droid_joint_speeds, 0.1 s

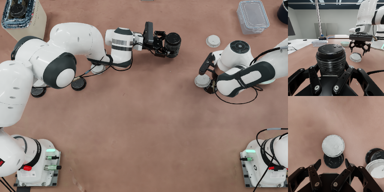R joints 18 10 10 -155 -4 164 -25, 356 -334 21, 1 0 -100, 84 -55 0, 89. L joints -36 57 -6 -79 -108 130 139, 552 -128 102, 1 -97 -22, -100 -1 0, 84. Camera -97 15 1034, 36 1 -93, 0 -100 -1

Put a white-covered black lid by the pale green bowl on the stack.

[-0.01, 0.02, 0.00, 0.01, -0.02, 0.01, 0.01, 0.00, 0.00, 0.00, 0.00, 0.00, 0.00, 0.00, 0.00, 0.18]
